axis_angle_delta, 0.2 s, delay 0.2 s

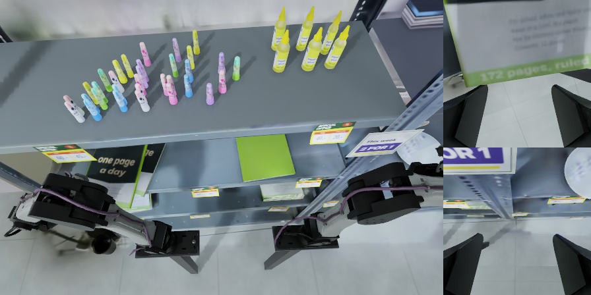R 109 -512 223, 83 -1 -56, 1 -100 3, 87. L 139 511 25, 64 -25 -73, -35 -94 1, 79. Camera -171 49 931, 50 -1 -87, -5 -100 -1

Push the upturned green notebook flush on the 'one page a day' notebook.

right position: 0.0 0.0 0.0; rotation: 0.62 -0.75 -0.23 0.1
left position: 3.6 -0.8 -0.2; rotation: -0.59 -0.67 0.45 1.7; gripper: 8.0
